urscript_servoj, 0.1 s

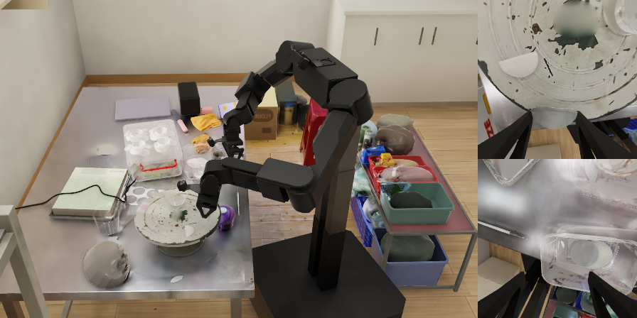R joints -13 48 51 -123 -63 -59 68, 258 -214 93, 4 21 -98, -7 -97 -22, 69. L joints 66 -37 -84 91 79 27 -69, 489 161 181, 13 -14 -98, -44 -90 6, 47. Camera 835 1418 1278, -29 -77 -56, -94 35 0
servoj([-0.2342, 0.8389, 0.8856, -2.1490, -1.1070, -1.0290, 1.1900]) # right
rq_move(79) # right
servoj([1.1565, -0.6496, -1.4644, 1.5851, 1.3845, 0.4705, -1.2019]) # left
rq_move(134) # left

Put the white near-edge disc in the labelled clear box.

servoj([-0.1658, 0.8365, 0.6362, -2.1192, -1.3656, -0.8015, 1.1356]) # right
rq_move(77) # right
servoj([1.0677, -0.7393, -1.3903, 1.7468, 1.4070, 0.3371, -1.0079]) # left
rq_move(146) # left
